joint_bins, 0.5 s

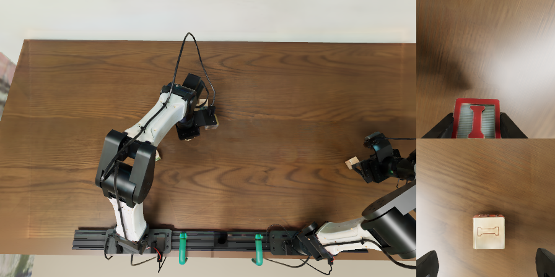R joints -53 99 63 -50 -24 -78, 241 -457 74, 35 19 -92, 44 -90 -1, 70. L joints -23 114 84 -60 4 53, 343 105 61, -2 -5 -100, -96 -26 3, 30. Camera 27 37 896, 33 1 -94, 1 -100 0

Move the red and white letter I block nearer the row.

128 128 128 128 128 128 195 109 155 146 114 80 150 0
